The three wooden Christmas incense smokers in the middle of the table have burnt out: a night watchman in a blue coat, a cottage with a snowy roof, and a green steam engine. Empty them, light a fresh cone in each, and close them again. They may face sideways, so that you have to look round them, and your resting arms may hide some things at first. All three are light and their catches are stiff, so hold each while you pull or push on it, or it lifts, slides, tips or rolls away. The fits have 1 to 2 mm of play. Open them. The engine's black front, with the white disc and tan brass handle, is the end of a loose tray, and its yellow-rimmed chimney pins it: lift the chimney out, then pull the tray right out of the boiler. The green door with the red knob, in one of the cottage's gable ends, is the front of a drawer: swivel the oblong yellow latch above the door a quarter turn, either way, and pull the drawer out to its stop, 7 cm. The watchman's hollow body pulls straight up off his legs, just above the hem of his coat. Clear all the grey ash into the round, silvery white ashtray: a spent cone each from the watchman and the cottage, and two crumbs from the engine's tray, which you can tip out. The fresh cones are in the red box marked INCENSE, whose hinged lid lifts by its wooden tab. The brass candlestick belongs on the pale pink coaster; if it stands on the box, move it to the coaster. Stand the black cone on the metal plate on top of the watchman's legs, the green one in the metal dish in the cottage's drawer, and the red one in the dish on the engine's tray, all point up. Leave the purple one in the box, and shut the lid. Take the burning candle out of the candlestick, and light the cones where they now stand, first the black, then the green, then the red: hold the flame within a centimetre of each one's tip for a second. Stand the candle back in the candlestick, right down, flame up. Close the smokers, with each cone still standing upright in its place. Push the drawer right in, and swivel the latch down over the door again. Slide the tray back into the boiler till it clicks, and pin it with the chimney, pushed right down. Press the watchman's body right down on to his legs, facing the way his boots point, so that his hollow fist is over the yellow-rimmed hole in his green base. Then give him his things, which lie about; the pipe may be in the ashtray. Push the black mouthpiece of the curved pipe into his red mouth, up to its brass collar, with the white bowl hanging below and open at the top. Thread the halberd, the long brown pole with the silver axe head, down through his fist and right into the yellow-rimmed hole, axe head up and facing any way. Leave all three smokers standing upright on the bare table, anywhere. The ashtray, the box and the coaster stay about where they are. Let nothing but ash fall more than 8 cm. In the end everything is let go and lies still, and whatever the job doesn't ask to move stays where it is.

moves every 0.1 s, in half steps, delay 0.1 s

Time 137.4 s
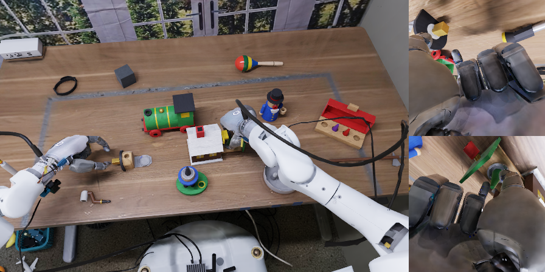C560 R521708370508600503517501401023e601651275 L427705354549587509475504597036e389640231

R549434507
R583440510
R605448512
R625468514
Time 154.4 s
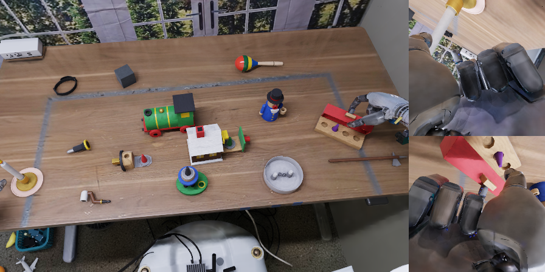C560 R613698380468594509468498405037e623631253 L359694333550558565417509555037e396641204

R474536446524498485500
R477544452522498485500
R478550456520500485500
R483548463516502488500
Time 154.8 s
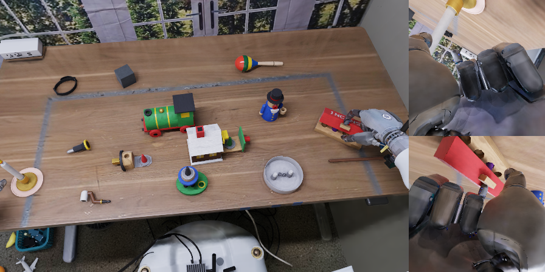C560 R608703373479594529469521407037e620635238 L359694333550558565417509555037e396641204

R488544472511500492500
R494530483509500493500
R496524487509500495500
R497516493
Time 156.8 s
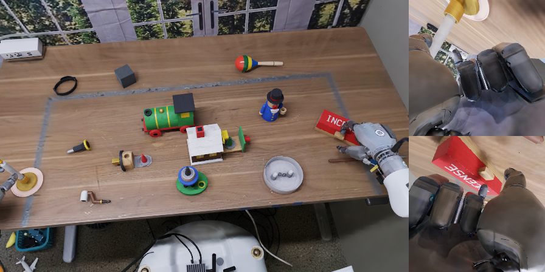C560 R606705367485591538471533410037e617637231 L362699339539558572409510541037e401646203

R502494502 L510510518
R501494504 L503502507
R501494504
R501496504
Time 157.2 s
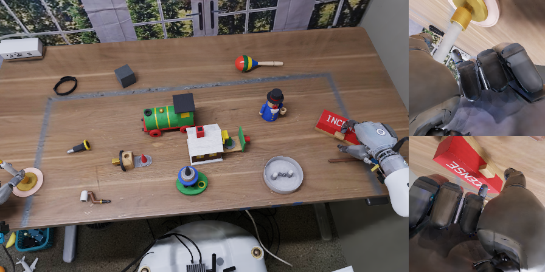C560 R606705367486591538471533410037e617637230 L364701342539557572409510541037e402648206

R501496504
R502494502
R501494504
R501496504
R501496504
R501496504
R501496504
R501496504
R500496502
R500496502
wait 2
L500500500500498500462
L500500500500498500462
L502502500498500500492
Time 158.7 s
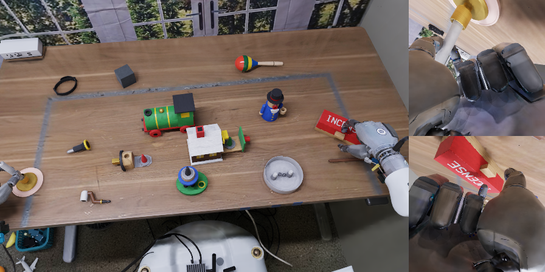C560 R606704367486591538471533410037e617637230 L364700342539557573409510541010e402648206

L502502500498500500492
L502502498500500500492
hold
hold
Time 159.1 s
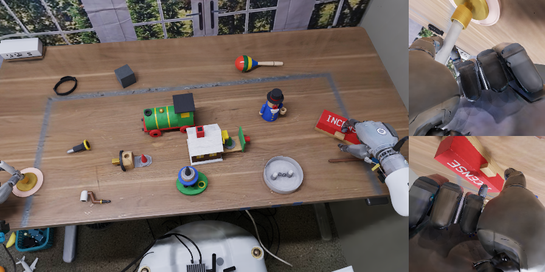C560 R606704367486591538471533410037e617637231 L364700342538557573409510540010e402648206

hold
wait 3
L500492500
L500482500
L500470500
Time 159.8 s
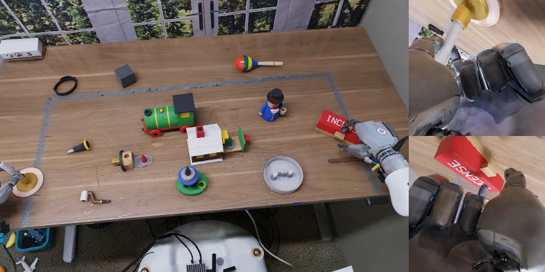C560 R606704367486591538471533410037e617637231 L364700342538557573409510540010e402648205

L500462502
L502454502
L502448502500502502492
L540460506500516516492
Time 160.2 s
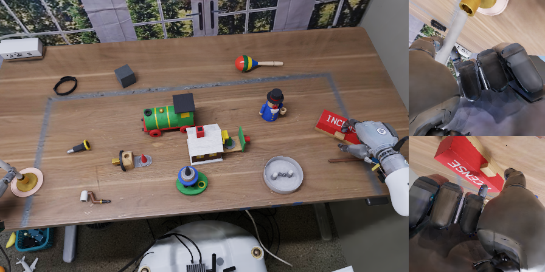C560 R606704367486591538471533410037e617637231 L365693342539557572409510540010e400645203

L577474509500528530492
L610490510498538538492
L622500512498542542492
L626504512498542542492
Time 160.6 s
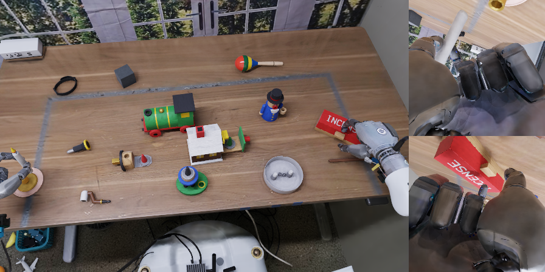C560 R606704367486591538471533410037e617637231 L384689344538568562422487561010e396640202

L628502513498542542492
L629500513498542544492
L627500515500542544492
L627498515500542542492
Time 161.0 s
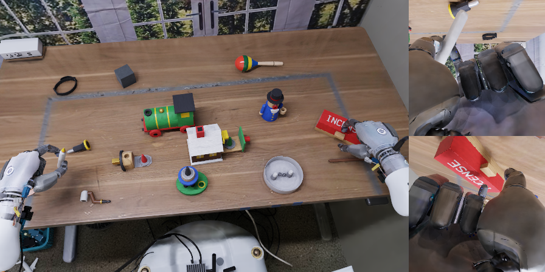C560 R606704367486591538471533410037e617637231 L406690346531580552447470579010e391635205

L627498517500542542492
L627496517500544544492
L629494517498544544492
L629492519500542544492
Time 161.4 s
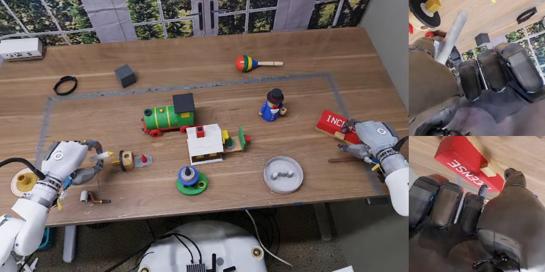C560 R606704367486591538471533410037e617637231 L431692348518589542485460590010e386631215

L629490519502542543492
L629490519500542542492
L628488521500544542492
L616482523503538535492
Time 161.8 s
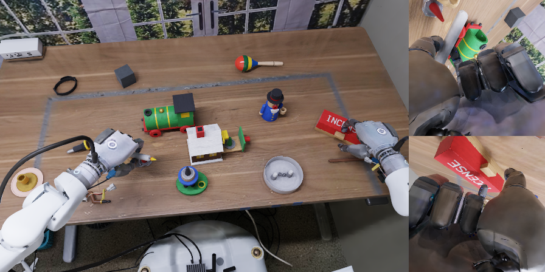C560 R606704367485591539471533410037e617637231 L458694350497593537530466589010e385634232

L602480523504532529492
L576482517503524521492
L555482514502516512492
L525488512501506506492
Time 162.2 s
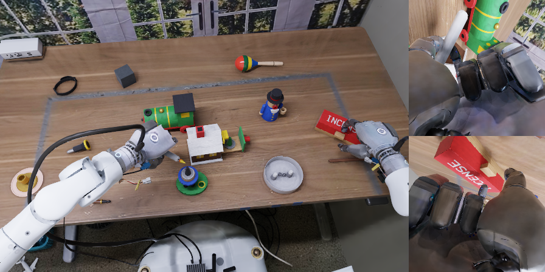C560 R606704367485591539471533410037e617637231 L472693352489592538549472582010e389640244

L509492507
L499496506
L497498504
L497498504
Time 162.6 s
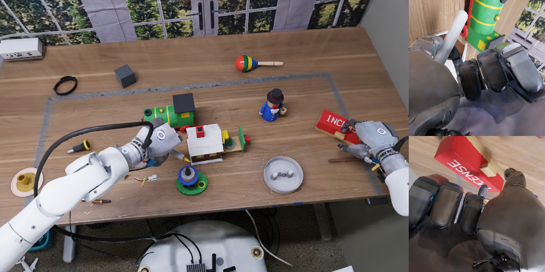C560 R606704367485591539471533410037e617637231 L475692353488592539551472581010e390641247

L497498504
L498498502
L498498502
L500498502
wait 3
L500496502
L500496502
hold
hold
L500504500
L503510496
L503516492
L503522490
L503522490500500498492
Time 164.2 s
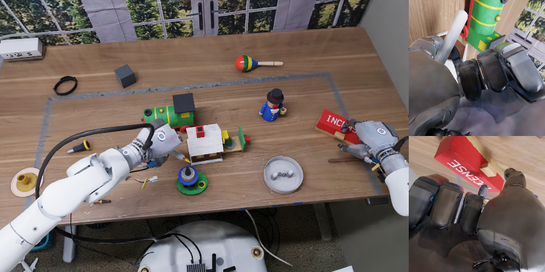C560 R606704367485591539471533410037e617637231 L475694352488591539551472581010e390642246

L503522490
L501516492
L499508496
hold
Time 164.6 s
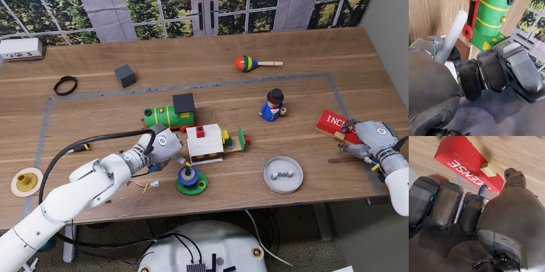C560 R606704367485591539471533410037e617637231 L476696351489591540551471581010e391642245

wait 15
L498502498
L495504493
L497504493
L501502496
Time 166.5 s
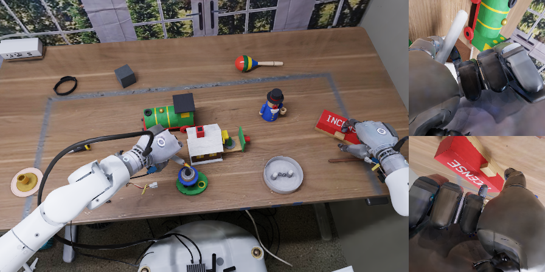C560 R606704367485591539471533410037e617637231 L475697351489591539551471581010e390642244

hold
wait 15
L495484509500502502492
L491470519
L494448558503504507492
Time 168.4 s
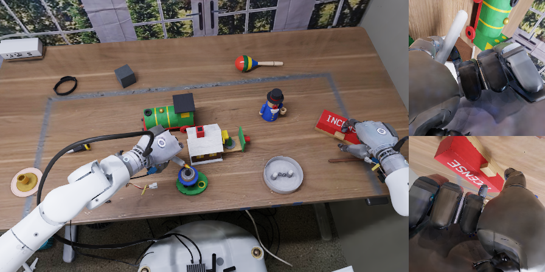C560 R606704367485591539471533410037e617637231 L475696350489592539552472581010e391642246

L500438585504508511492
L514428613508512513492
L522426625508514515492
L544436626511520524492
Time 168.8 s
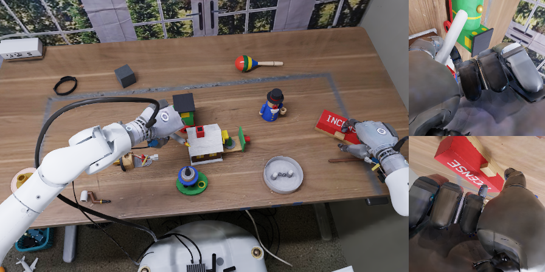C560 R606704367485591539471533410037e617637231 L477685369484590542561476576010e397640265

L561446624514528530492
L582462613513536536492
L589472608514538541492
L601488596514540542492
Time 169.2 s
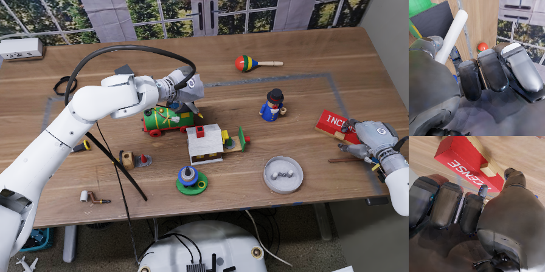C560 R606704367485591539471533410037e617637231 L491679391474580555581488557010e414631291

L605502586514542544492
L597540545512538542492
L585570511511532538492
L563590473506522527492
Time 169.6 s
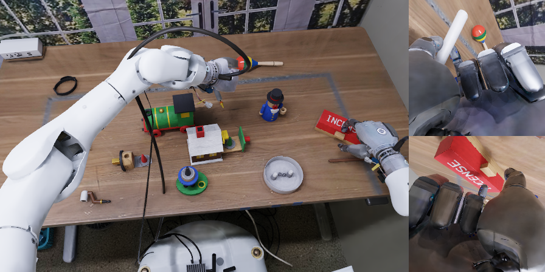C560 R606704367485591539471533410037e617637231 L508684402470567568593506536010e433620307

L541586455504514517492
L520564462501508510492
L515548470499506506492
L508520489
